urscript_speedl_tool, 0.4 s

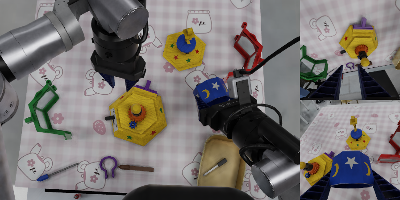R 150 817 191, -37 64 67, 93 22 31, 74. L -72 809 211, -1 97 -24, 96 -6 -26, 35. Camera 968, 0 98 21, 100 0 0

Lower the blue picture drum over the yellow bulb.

speedl(in_tool([0.011, -0.034, -0.011, -0.16, -0.29, 0.62]), a=5) # right
rq_move(172) # right
speedl(in_tool([0.049, 0.010, -0.013, -0.25, -0.04, -0.67]), a=5) # left
rq_move(144) # left
